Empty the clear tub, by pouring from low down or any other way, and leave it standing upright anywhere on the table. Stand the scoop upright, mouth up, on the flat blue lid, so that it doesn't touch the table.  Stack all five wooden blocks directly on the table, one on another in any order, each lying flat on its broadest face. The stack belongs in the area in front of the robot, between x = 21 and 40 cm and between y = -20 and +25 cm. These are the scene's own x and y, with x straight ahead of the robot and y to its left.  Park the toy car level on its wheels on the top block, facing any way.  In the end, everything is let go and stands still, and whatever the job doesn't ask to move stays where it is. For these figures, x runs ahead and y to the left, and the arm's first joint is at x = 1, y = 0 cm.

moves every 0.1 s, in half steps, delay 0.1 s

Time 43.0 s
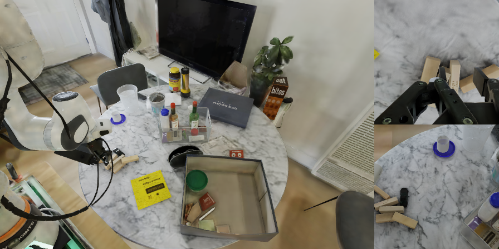C545 R410670361500600500406500533039e400504323

R498518499500498500487
R498528499
R497542497
R497552497
R498556499
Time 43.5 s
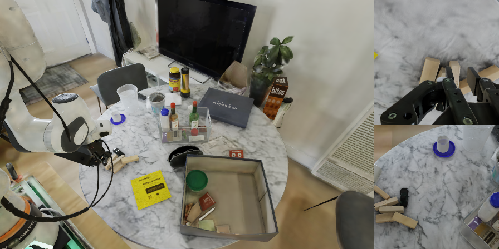C545 R409672360500600501406499533025e400505326

R501554502
R505546505
R508538508
R508528508
R508522508
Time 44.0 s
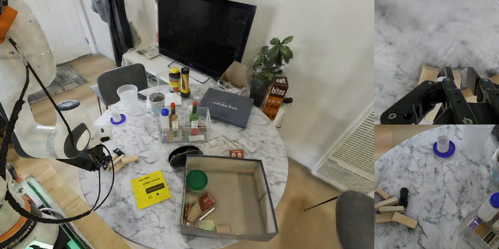C545 R408677359499600501405499532025e401510333

R506518508
R506516508
R505514505
R505514505
R503512503
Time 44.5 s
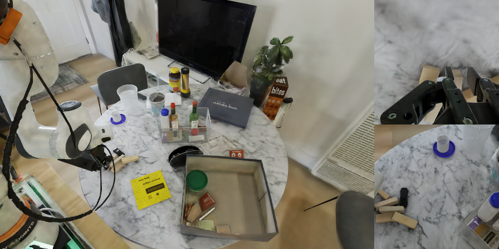C545 R409678360500600500405500532025e401511335

R501508502
R502502501500500500474
R502498501500500500474
R501496498500500500477
R501496498500500500486
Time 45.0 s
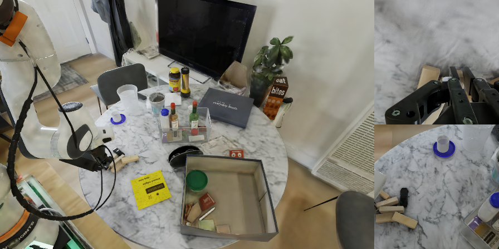C545 R409680360500600500405500532014e401512337

R501496498500500500486
R501496498500500500486
R501496498
R501496498
R501496498
R501496498
R499496498
R499496498
R499496498
R499496498
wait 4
